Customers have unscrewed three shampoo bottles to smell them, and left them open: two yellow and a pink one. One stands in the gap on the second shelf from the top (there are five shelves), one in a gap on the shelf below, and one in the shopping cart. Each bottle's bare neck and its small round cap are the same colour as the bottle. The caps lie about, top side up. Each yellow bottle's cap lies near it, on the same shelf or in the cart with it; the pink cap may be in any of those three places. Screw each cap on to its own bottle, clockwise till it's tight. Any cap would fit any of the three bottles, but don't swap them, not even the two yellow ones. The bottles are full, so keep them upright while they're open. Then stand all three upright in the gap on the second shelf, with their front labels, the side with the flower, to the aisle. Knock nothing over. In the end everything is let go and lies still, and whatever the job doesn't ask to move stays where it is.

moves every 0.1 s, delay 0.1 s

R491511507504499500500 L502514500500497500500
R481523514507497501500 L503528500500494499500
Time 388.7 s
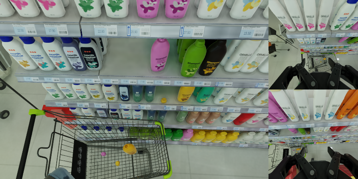C559 R599555309502587549600501494088 L416557318501588548600501496088

R467540525513495501500 L506551499499489499500
R455554534517493502500 L508571499499485499500
R447564540521492502500 L510586498499482498494
R442570543523492503500 L512596498499479498494
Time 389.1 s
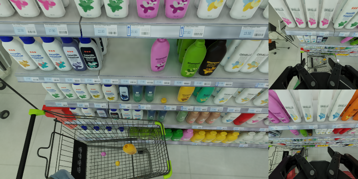C559 R592563315500582557600502497088 L417568318498588547600500504088

R439574544524491503500 L513602498499478498492
R438575544524491503500 L513605497499477498490
R438576544524491503500 L514606497499477498495
R438576543524491503500 L514607497499477498500
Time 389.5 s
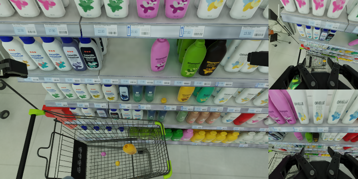C559 R578580326493570572600504505088 L420591317491589546598499522081

R446567537522492502500 L514607496499477498495
R454557530519493502500 L514607496499477498500
R461549525516494501500 L514607496499477498495
R466544522514495501500 L514607495499477498495
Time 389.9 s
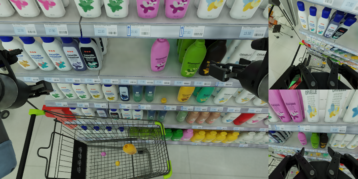C559 R564597336487555582599505513088 L422617317484589542592497540077

R468541521513495501500 L514607495499478498495
R469539521513495501500 L514607495499478498500
R469539522513495501500 L514607494499478499495
R469538522513495501500 L514607494499477499500
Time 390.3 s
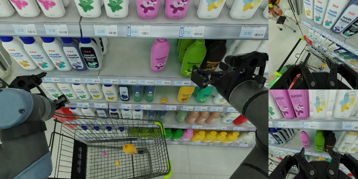C559 R557606341483546587598504517088 L425640317479590539584496555073

R462548527515494502500 L514606494499477499495
R454556533518493502500 L514607494499477498500
R448562541521492502500 L514607494499477498495
R445566546523492502500 L514607495499477498500
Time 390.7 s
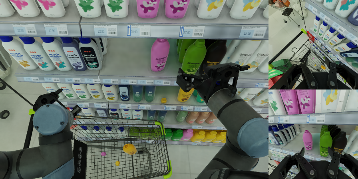C559 R548615348478536591597503522088 L428666317473590533572496570068

R453555548518494502500 L514608495499477498500
R461542549512496501500 L514608495499477498500
R475527537507497501500 L513608495499477498500
R486515526503499500500 L513609495499477498500
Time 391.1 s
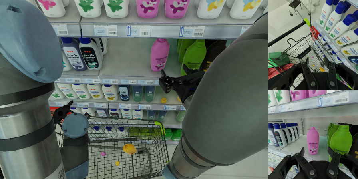C559 R534630360472519594596500528088 L432694316469591526555496583064

R493508515 L513609495499477499494
R496504508 L513609495499477499494
R498502504 L513608495499477499491
R499501502 L513608495499477498491
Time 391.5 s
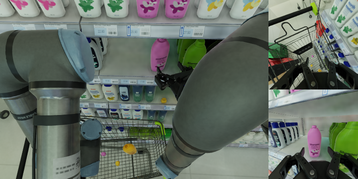C559 R532633365471517594596500529088 L435717316466592519540496592064

L512608495499478498494
L511608495499478498495
L509608496499484499500
L507608496499489499500
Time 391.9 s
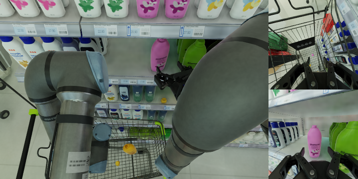C559 R531633366471517594596500529088 L438746315464593511520496598054

L505609497500494500500
L503609497500497500500
L502609497
L501609497
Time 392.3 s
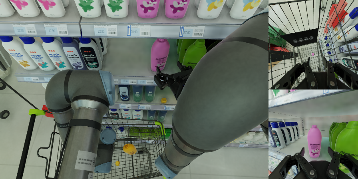C559 R531633366471517594596500529088 L439772315464593509513496599053

L501608497
L500608497
L500606497
L500604498
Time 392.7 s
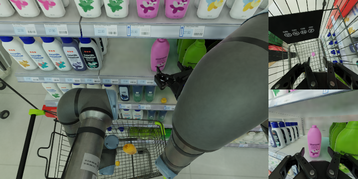C559 R531633365471518594596500529088 L440798315464593509512496599053

L500589498
L500574498
L500551498
L500531498
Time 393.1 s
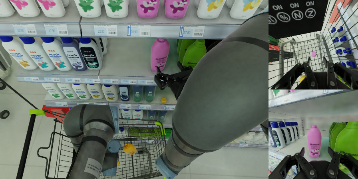C559 R531633365471518594596500529088 L440820314464593509512496599053

L500517498
L500509498
L500504498
L500502498
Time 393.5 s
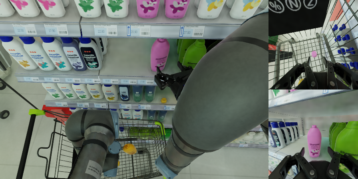C559 R531633365471518594596500529088 L440825314464593509512496599053

hold
hold
hold
hold
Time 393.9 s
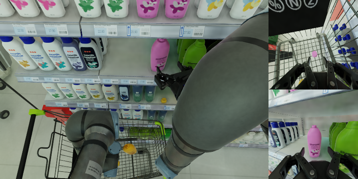C559 R531633365471518594596500529088 L440826314464593508512496599053

hold
L495511500
L489523499
L486529500
L485532500
L487529500
L489525501
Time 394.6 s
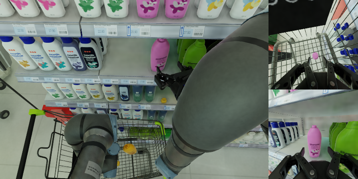C559 R531633365471518594596500529088 L437832314464593508513496599053

L491522501
L492520502
L494515502
L496510501
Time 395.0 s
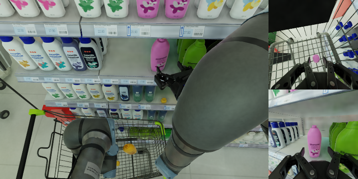C559 R531633365471518594596500529088 L435838314464593508513496599053

L497506501500500500484
L498504501500500500484
L499502501500500500477
L500501501500500500478
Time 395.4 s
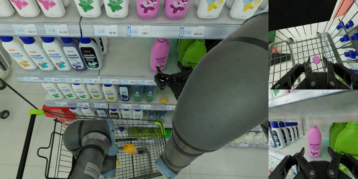C559 R531633365471518594596500529088 L434839314464593508513496599046

L500500500500500500461
L500500500500500500464
L500500500500500500468
L500500500500500500469
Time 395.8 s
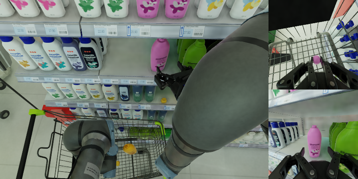C559 R531633365471518594596500529088 L434840314464593508513496599032

L497484500500500500469
L495468499
L495447500
L497431502
L501416502
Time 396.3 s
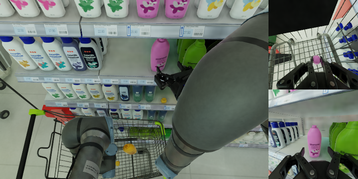C559 R531633365471518594596500529088 L433834313464593508513496599032

L505404502
L508396502
L511391502
L512389502
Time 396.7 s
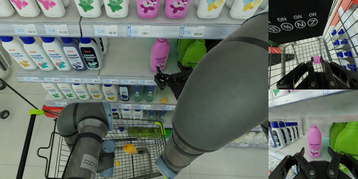C559 R531633365471518594596500529088 L433812313464593508513496599032

L513387501
R496500512500499500500 L514387501
R491499523500498500500 L515387501
R488499534 L517387501501501500490
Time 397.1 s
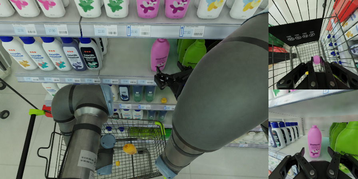C559 R531633365471517594596500529088 L436789314464593508513496599032

R487499540 L520388501501503500490
R486499543 L524389502501512501490
R486499545 L527390502502521502490
R487500544 L532391503502529502490
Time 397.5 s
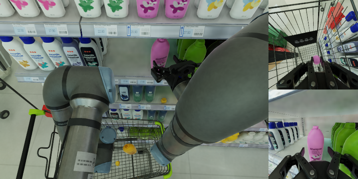C559 R528633375470517594595500531088 L441759314464593510516496599032

R488501543 L535392504503534503490
R491502533 L538393504503537503490
R494502522 L540394504503538503490
R497502513500500500460 L542394504503538503490
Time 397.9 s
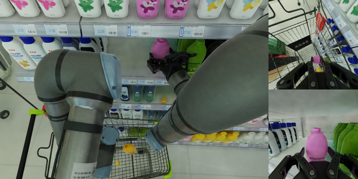C559 R524632384470517594595500531088 L449733315466592521541495591032

R499502507500500500460 L543395504503539503490
R500502503500500500460 L543395503503539503490
R501502501 L543395503503539503490
R501502500500500500460 L543395503503539503490
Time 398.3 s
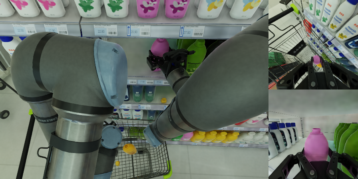C559 R524632387469517594595500531080 L459708317472590533568494573032

R501502500500500500460 L543395502503539503490
R504496493500500500460 L543395502503539503490
R506490485 L543396502503539503490
R512489466 L544396502503539503490
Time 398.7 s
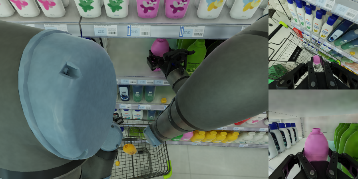C559 R524632387469517594595500531079 L469683318482589542588495547032

R517489448 L544396501503539503490
R521489430 L544395501503539503490
R525492417 L543395501503539503490
R513494410500495500490 L543394501503539503490
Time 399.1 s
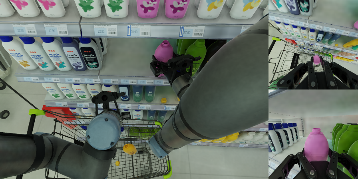C559 R528631376470517594595500531079 L479658319495588547599497517032

R500496406500489500490 L543394501503539503490
R474497413500479500490 L543394501503539503490
R451499420500471501490 L543394501503539503490
R434502429500465500490 L541399500503537503490
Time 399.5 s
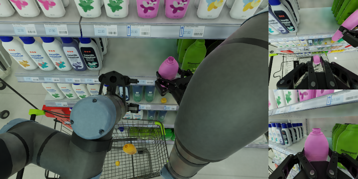C559 R529630357465517592593500536079 L488637320507587549599499488032

R424503435500462500490 L539404500503535503490
R430503445501466500490 L532422499503528502490
R438503453501470500490 L525438499502522501490
R457501467501479501490 L517459499502515501490
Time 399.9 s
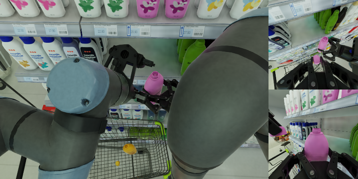C559 R511632339437518576577500564079 L499611321520586546590502457032

R473500479500487501490 L510475499501509500490
R485499488500493501490 L506486499501505500490
R493498493500496500490 L503492499
R496499496 L502496499
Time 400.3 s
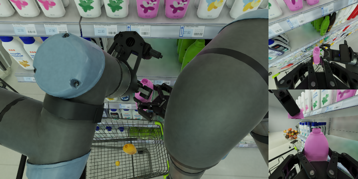C559 R504632333428517567568500573079 L502604321524586545586503449032

R498499498 L501497500
R499498499
R500497500
R501498500
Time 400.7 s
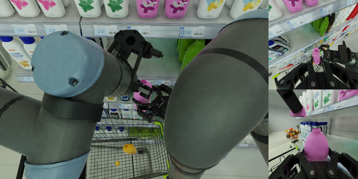C559 R503632332427518565567500575079 L502603321524586545585503448032

hold
hold
hold
hold
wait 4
